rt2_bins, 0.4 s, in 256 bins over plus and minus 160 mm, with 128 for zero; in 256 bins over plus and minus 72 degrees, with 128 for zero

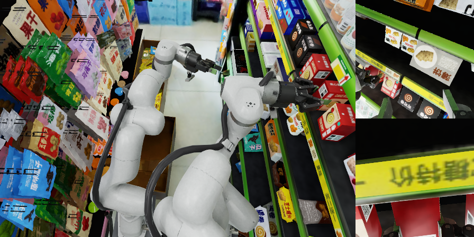R 283 -495 51, -6 -100 -1, 100 -6 0, 45. L 598 -192 -164, -49 -87 -1, 78 -44 -46, 72. Camera -170 -12 615, 52 1 -85, 4 -100 1

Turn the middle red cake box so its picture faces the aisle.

0 130 170 140 128 128 128 242 128 128 128 93 71 137 46
